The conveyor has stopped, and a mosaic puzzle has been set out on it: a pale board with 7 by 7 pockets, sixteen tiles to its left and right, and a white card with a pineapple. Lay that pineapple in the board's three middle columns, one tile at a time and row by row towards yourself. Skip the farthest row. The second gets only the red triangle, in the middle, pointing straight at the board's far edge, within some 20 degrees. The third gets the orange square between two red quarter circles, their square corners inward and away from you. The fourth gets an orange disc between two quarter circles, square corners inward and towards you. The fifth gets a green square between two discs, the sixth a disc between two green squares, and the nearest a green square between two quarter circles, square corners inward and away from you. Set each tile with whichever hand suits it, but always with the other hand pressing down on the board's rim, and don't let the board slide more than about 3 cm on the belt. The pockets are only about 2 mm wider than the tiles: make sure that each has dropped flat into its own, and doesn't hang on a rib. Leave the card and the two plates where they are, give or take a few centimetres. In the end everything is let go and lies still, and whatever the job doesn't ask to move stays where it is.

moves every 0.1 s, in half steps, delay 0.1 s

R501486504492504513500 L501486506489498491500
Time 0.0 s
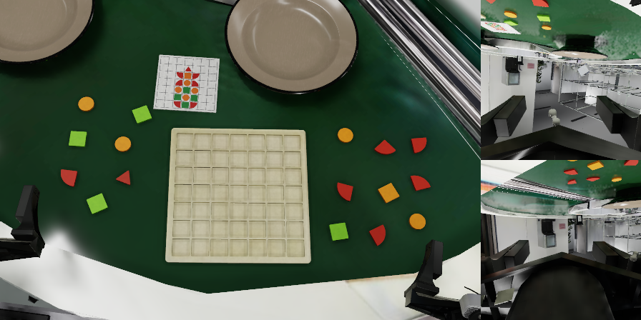C568 R585679288519526595402497520083 L432680309510519598401509509084

R501472510483506524500 L501474510475494481500
R500456518478510533493 L504458518468492474492
R503430526480512535493 L507446523468490472492
R502426534482514535492 L510450531468488472492
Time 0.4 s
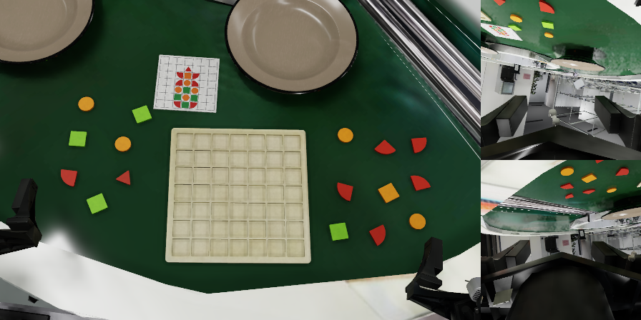C568 R585679289517541590404488524079 L433678311510533594402518504078

R503432540480516535495 L511454537466488472495
R502440546480518533493 L514458543466486472493
R501444552480518533495 L517462548466484474495
R500450559480520531493 L519468552466482474494
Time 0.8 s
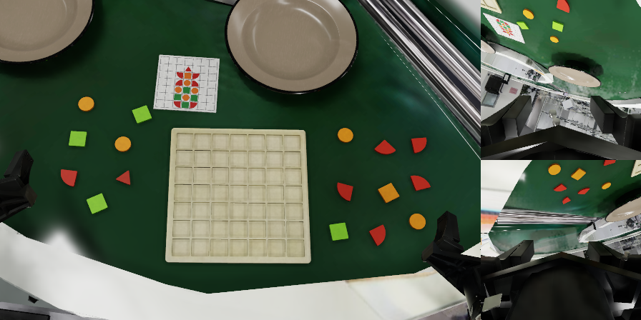C568 R585673294515558580411473536070 L434673316509550586406533491068

R500454563479520527495 L519474554467482478500
R499462567477520527493 L522480558465484482494
R499468569477520525495 L524486559465484482495
R495476571477520525493 L526492561465482482493
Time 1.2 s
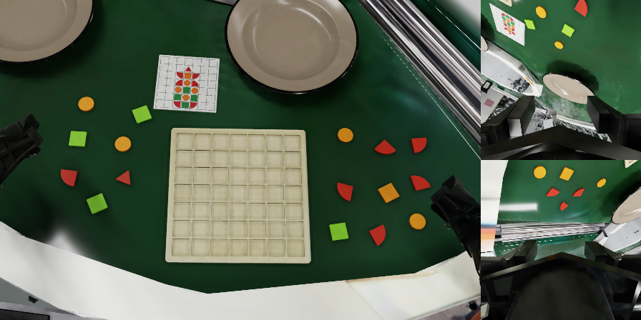C568 R584670304512572568421466551062 L438670325508566575412540473061

R494482573477522525495 L530498561465480480495
R492492574477524523493 L532506558465478482494
R490496574477524523495 L534512558465478482500
R489504572477526521493 L536516556466478484494
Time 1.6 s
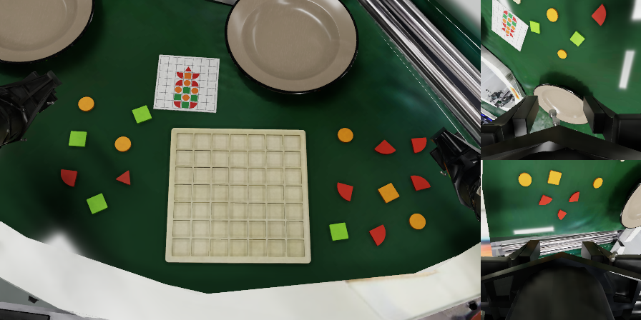C568 R583673317509585553434466567053 L442673337507580559420540455052

R487508570477526521495 L535522554466476486495
R486516564476526519493 L537528548466476488493
R486518560476526517495 L536530544466476490495
R489502538483518510500 L525514523477484493500
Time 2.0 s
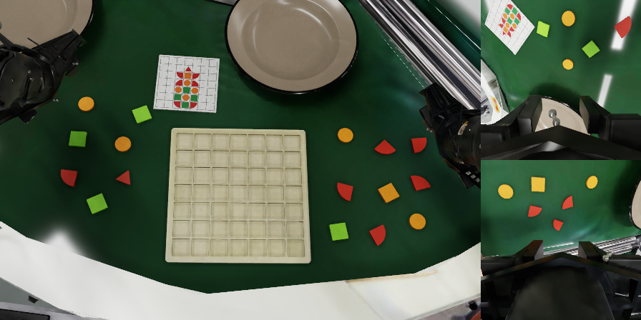C568 R581682329505593537449471581045 L448681349506590543430534437044

R488502534483518510495 L522516517477484493500
R487508536481520511495 L527522519475482493500
R488502530485516508500 L524514513477484495500
R487506526483516508495 L525518509475482497491
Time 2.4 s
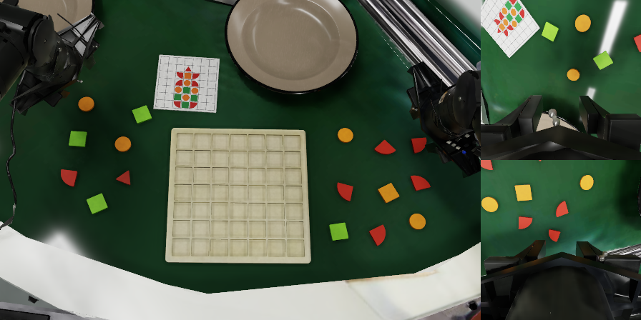C568 R580690337503597524460479589040 L452690356505595530438527426043

R487506524483518508495 L523516507475482497491
R487504522483518506500 L523514505477484497500
R486498514487516506495 L520508497479486497500
R489486508488512504495 L517498492484488498500
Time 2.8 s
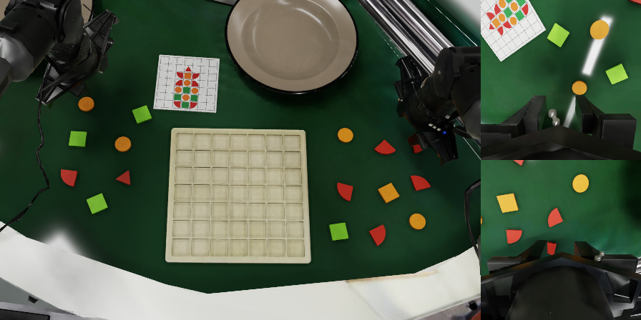C568 R578701343501599513469488594034 L456700361503598519445518418034

R490476503492510503500 L514488486486490498500
R492468499492508503500 L510480485488492500500
R494462497494506503500 L508474483490494499500
R493458495496504501500 L508470481490494499500
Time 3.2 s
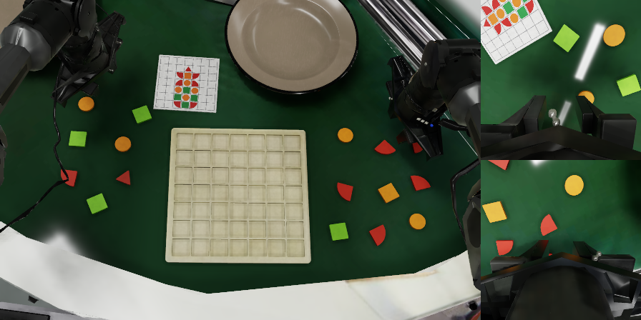C568 R576707346500600508475493596031 L458706363503599513450513414034

R493456495496504501500 L507468479492496499500
R495456495496504501500 L509468479492496499500
R496454497496504501500 L509468479490496499500
R495450495 L507462479492496499500
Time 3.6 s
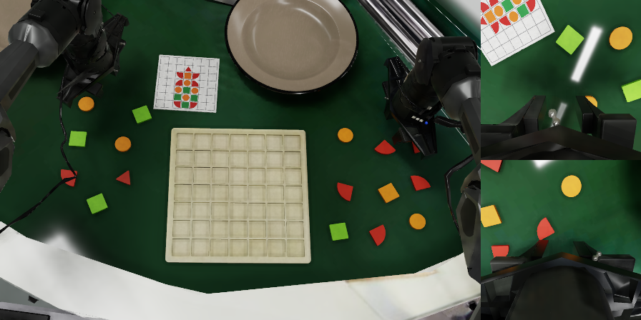C568 R576710347499600505477495597031 L459709364503599510452510413034

R497444490 L503456475494498499500
R496440488 L503452475
R496438488 L503450475
R496438488 L501450476
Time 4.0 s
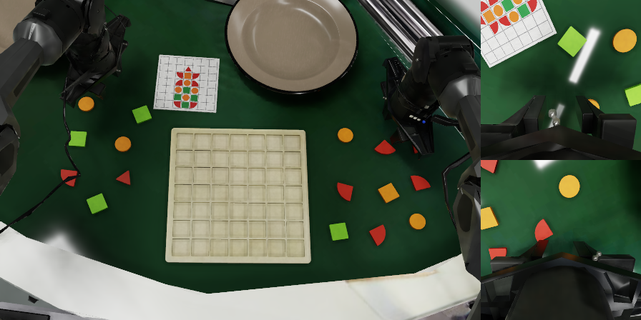C568 R576711347499600504478496597031 L459710365503600509453509412034

R499438490 L501448476
R499438490 L501448476
R498442488 L501450476
R498448488 L501450474
R498448488 L501450474
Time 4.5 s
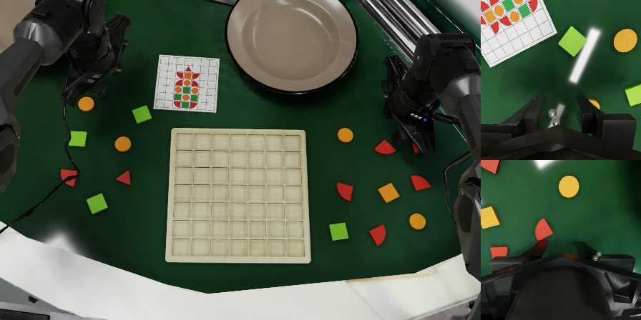C568 R576710347499600503478496597031 L459710365503600509453509412034

R498450488 L501450474
R498450488 L501450474
R498450488 L501450474
R498450488 L501454478
R498450488 L502466484
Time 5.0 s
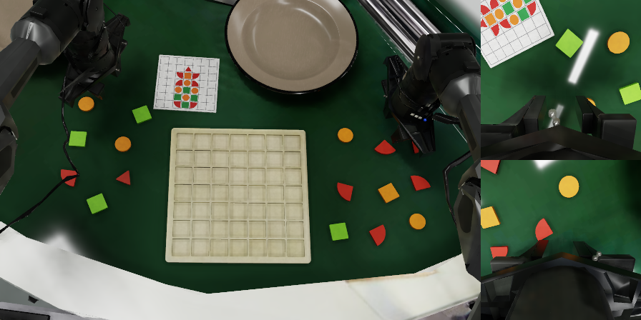C568 R576709347499600504478496597031 L459707363503600508453509412034

R499458490 L500482488
R499476492 L499490490
R499486494 L499492490
R499488494 L499492490
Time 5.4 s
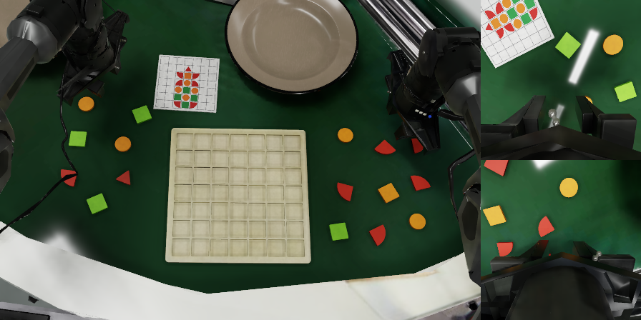C568 R575705347499600505478495597031 L460705363503600508453509412034

R499486494 L499490490
R499488494 L499490490
R499488494 L499492490
R499488494 L499492490
R499488494 L499492490
R499488494 L499492490
R499488496 L499490492
R500492498 L499492492
R502496498 L499496494
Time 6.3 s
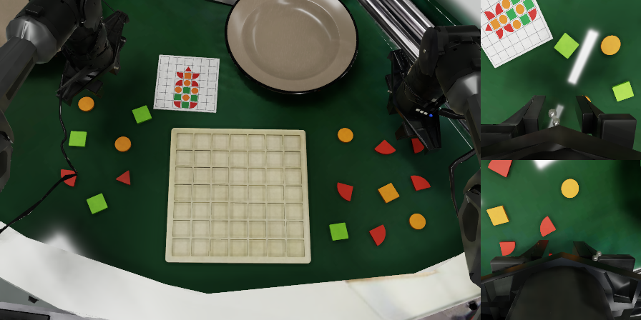C568 R575704346499600504478496597031 L460704362503600508453508412034

L499498496
hold
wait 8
R498500502500484500500 L502498502500514502500
R497498504500468500500 L503498504503530504500
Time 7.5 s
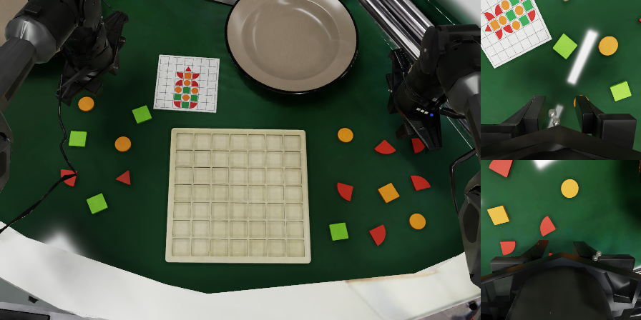C568 R575703346499600504477496597031 L460704362503600507453508412034

R497498506502456498500 L505496505503544504500
R497498508502450498500 L505496509505550505500
R498496512504450497500 L506496511505552505500
R496496515506448497500 L506498511505550505500
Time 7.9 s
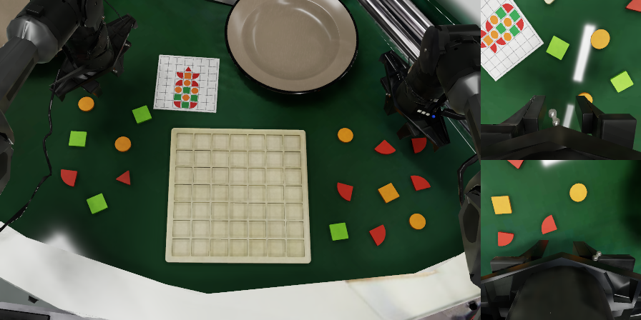C568 R575703346499600503457496590031 L460703362503600507435508424034

R496498515506448497500 L506498511505550505500
R494498517505448495500 L506502511505550505500
R496498517505448495500 L506504511503552506500
R496498519506450497500 L504504512503552506500
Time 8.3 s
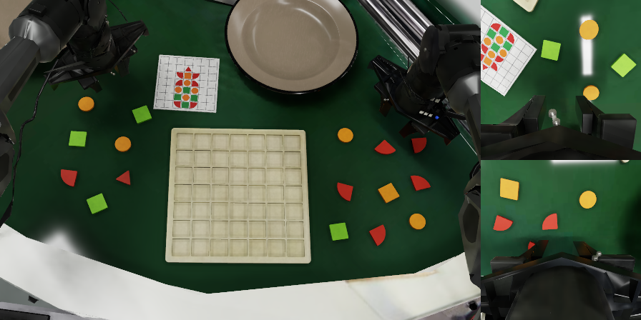C568 R574703346498600503434497575031 L461702362504600508417508445034

R496500519506448497500 L504506514503552506500
R495502521505448495500 L506508511503550506500
R497506521505448495500 L506510513503550506500
R497508521505450495500 L508510513503550506500
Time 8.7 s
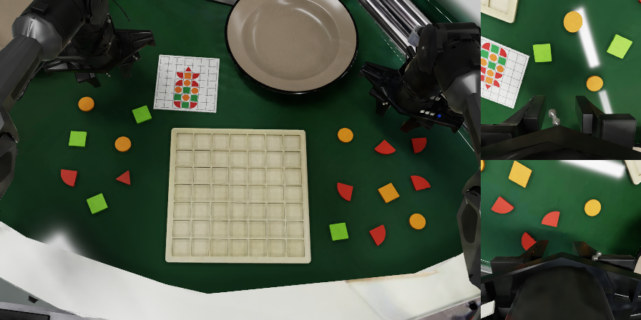C568 R573703347499600503416497554031 L462703363504600508405506470034

R497510521506450497500 L506510513503550506500
R495512523506450497500 L506510513503550506500
R495512523506448497500 L506510513503550508500
R495512523506448497500 L506512513503552506500
